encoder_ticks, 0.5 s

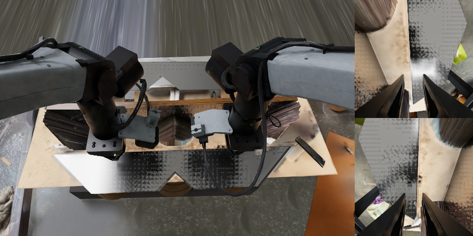R joints 31 110 75 -59 -2 -60, 276 -133 36, -8 0 -100, 100 2 -8, 33. L joints -32 111 74 -58 2 57, 275 131 31, -9 0 -100, -100 -2 9, 38. Camera 58 6 547, 49 -2 -87, -3 -100 1
2405,3302,2901,1378,2022,1370,33,1685,3306,2894,1387,2076,2701,38

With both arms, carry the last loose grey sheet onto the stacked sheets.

2406,3336,2901,1397,2016,1369,28,1688,3330,2890,1400,2081,2702,28
